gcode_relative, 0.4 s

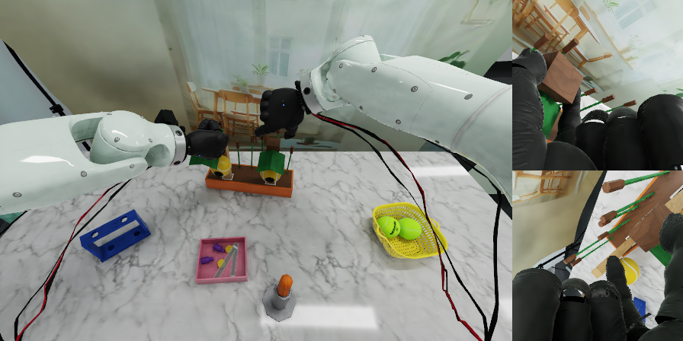R 633 -60 264, 27 -5 -96, -16 -99 1, 54, tips -11 -110 203, -7 -177 194, -10 -130 105, 7 -131 92, 23 -123 99. L 625 115 260, 92 22 -33, 15 -96 -22, 34, tips -27 121 207, -33 171 192, -21 130 100, -12 126 85, 11 123 92. Camera 170 -11 611, 68 0 -74, 0 -100 0

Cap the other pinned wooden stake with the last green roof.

T1 G91 G1 X0.0 Y0.0 Z0.0 A0.0 B0.0 C0.0 S57.0
T2 G91 G1 X5.6 Y-24.9 Z2.7 A1.3 B-1.9 C-1.5 S0.0
